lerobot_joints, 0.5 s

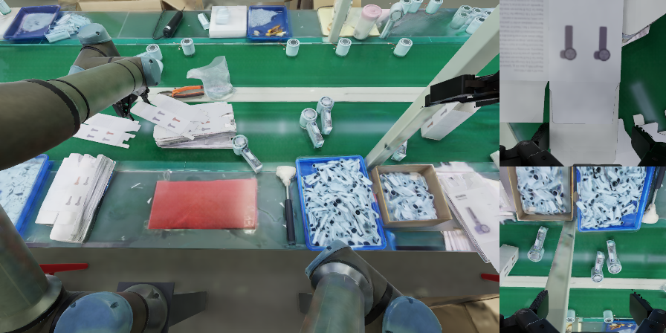R joints 45 -127 110 -96 -70 -41, 379 -367 438, 49 0 -87, -1 100 -1, 88. L joints 90 -55 86 -120 -90 -63, 674 439 63, -2 1 -100, -90 44 2, 88. Camera 72 -5 767, 46 2 -89, 1 -100 -1
{"right_j1.pos": 45.0, "right_j2.pos": -126.7, "right_j3.pos": 110.2, "right_j4.pos": -96.4, "right_j5.pos": -70.3, "right_j6.pos": -40.9, "right_grip.pos": 100, "left_j1.pos": 89.7, "left_j2.pos": -55.3, "left_j3.pos": 85.6, "left_j4.pos": -119.6, "left_j5.pos": -89.7, "left_j6.pos": -63.3, "left_grip.pos": 100}

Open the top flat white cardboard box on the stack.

{"right_j1.pos": 45.0, "right_j2.pos": -126.7, "right_j3.pos": 110.2, "right_j4.pos": -96.4, "right_j5.pos": -70.3, "right_j6.pos": -40.9, "right_grip.pos": 100, "left_j1.pos": 88.5, "left_j2.pos": -58.6, "left_j3.pos": 90.7, "left_j4.pos": -121.4, "left_j5.pos": -89.8, "left_j6.pos": -68.4, "left_grip.pos": 100}
